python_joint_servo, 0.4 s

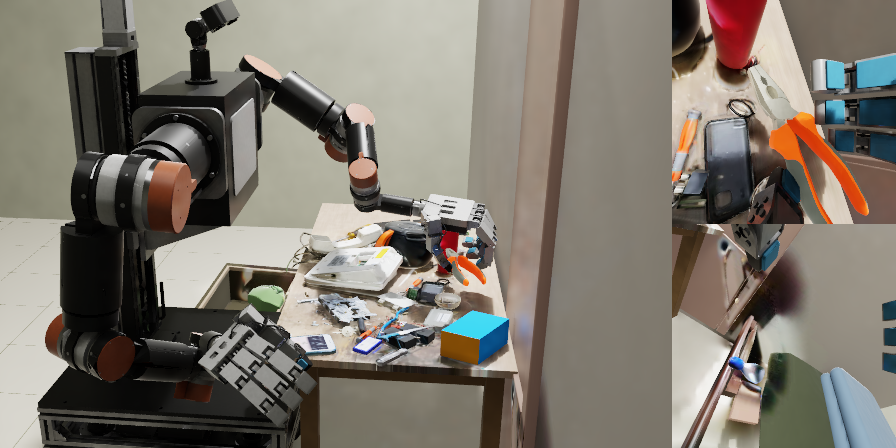R joints 85 -85 30 68 -97 -128 -31, 278 -479 112, 75 1 -66, -2 100 -1, 141, tips -101 -35 149, -163 -200 128, -135 -219 124, -106 -237 123. L joints -148 -97 -155 -60 -150 -70 69, 595 136 93, 8 16 -98, 95 29 12, 28, tips -102 61 138, -106 126 140, -64 116 124, -31 118 106. Camera 477 -1714 864, -10 93 -34, 99 10 0
right.servo_j([1.483, -1.484, 0.520, 1.186, -1.693, -2.230, -0.546])
right.gripper.move(0.141)
right.move_thumb(-0.101, -0.035, 0.149)
right.move_index(-0.163, -0.200, 0.128)
right.move_middle(-0.135, -0.219, 0.124)
right.move_ring(-0.106, -0.237, 0.123)
left.servo_j([-2.577, -1.695, -2.702, -1.045, -2.619, -1.213, 1.212])
left.gripper.move(0.028)
left.move_thumb(-0.102, 0.061, 0.138)
left.move_index(-0.106, 0.126, 0.140)
left.move_middle(-0.064, 0.116, 0.124)
left.move_ring(-0.031, 0.118, 0.106)

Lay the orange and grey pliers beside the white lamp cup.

right.move_index(-0.163, -0.199, 0.128)
right.move_middle(-0.135, -0.220, 0.124)
right.move_ring(-0.105, -0.237, 0.123)
left.servo_j([-2.545, -1.722, -2.678, -0.919, -2.590, -1.151, 1.137])
left.gripper.move(0.026)
left.move_index(-0.106, 0.127, 0.140)
